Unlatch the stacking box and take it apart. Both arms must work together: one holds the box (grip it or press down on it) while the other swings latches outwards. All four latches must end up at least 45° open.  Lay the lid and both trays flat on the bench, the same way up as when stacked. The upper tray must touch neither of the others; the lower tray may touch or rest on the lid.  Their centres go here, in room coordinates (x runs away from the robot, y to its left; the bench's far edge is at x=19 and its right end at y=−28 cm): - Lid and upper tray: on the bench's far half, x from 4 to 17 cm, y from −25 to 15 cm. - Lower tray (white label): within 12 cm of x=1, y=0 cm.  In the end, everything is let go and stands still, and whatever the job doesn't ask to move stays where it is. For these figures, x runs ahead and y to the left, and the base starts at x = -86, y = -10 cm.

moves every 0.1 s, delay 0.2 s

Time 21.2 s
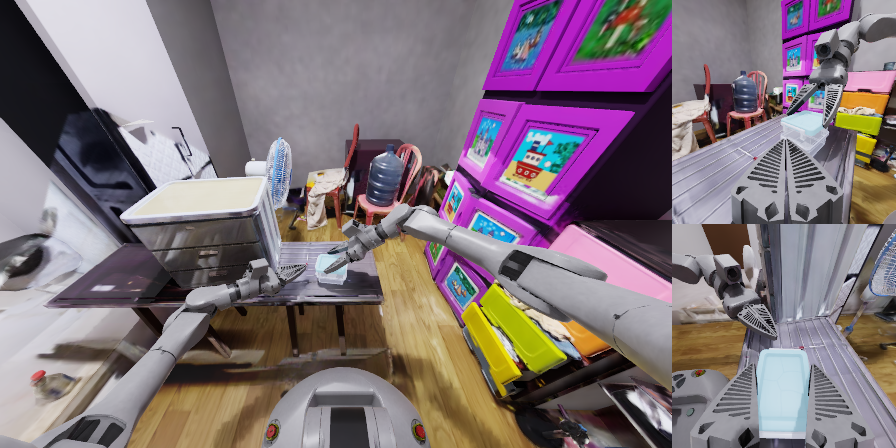C536 R491641381426566508513503599090e589578297 L470646377578522559560499420000e405592249 E500536

R500506499
R501506499
R501505498
R502504498
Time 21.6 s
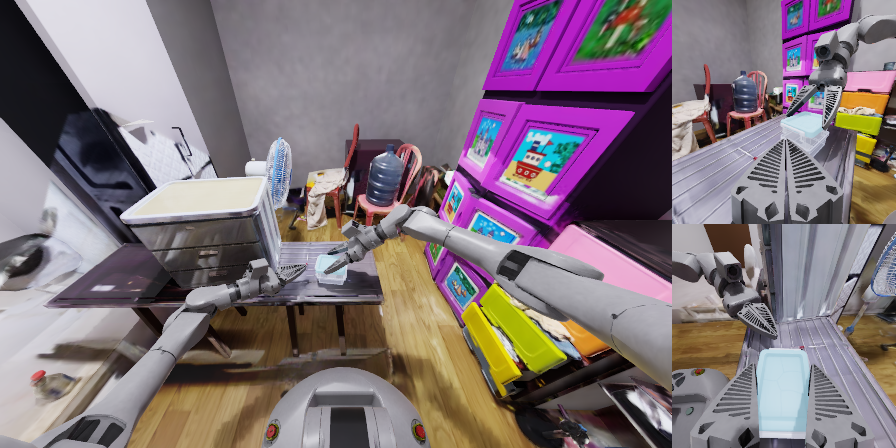C536 R491642381426566508512502599090e589578297 L470646377578522559560499420000e405592249 E500536

R502504498
R502505498
R502505498
R501504499
R501503499
R501502499
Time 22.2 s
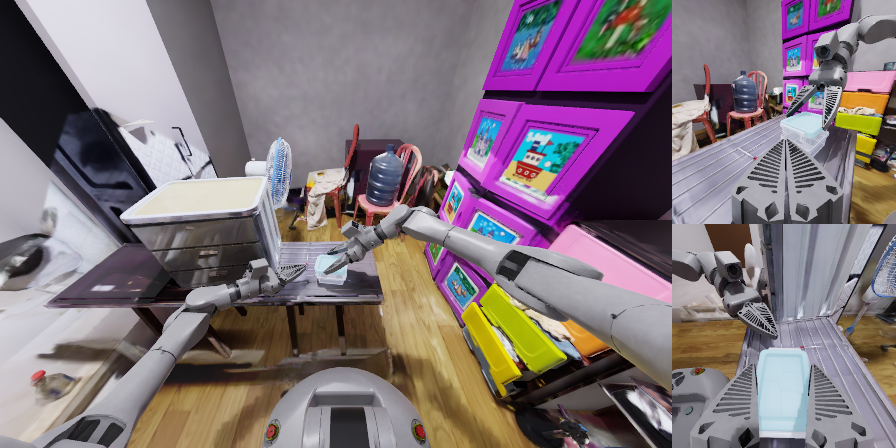C536 R491642381426567508511502599090e589578297 L470646377578522559560499420000e405592249 E500536

R501502499
R501502499
R501502499
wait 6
L504502503
L508504507
L511505509
L510504510
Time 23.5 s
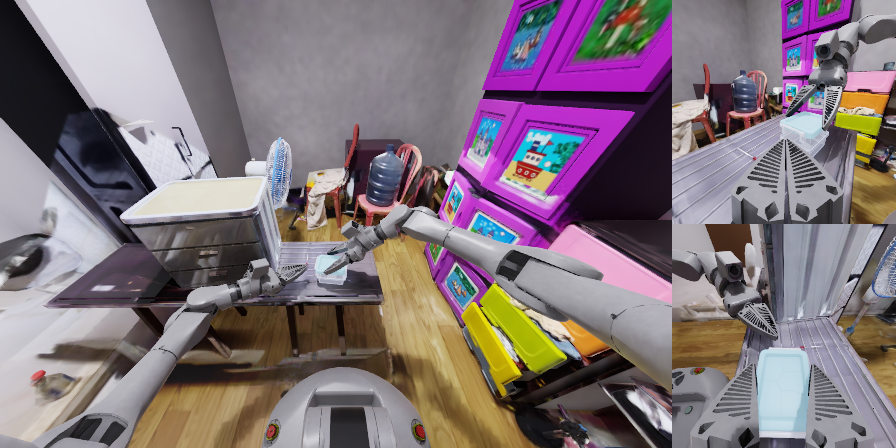C536 R491642381426567508511501599090e589578297 L471647378578522558560499420000e405592250 E500536

L510504510500501500500
L509503510
L511501506
L514501502
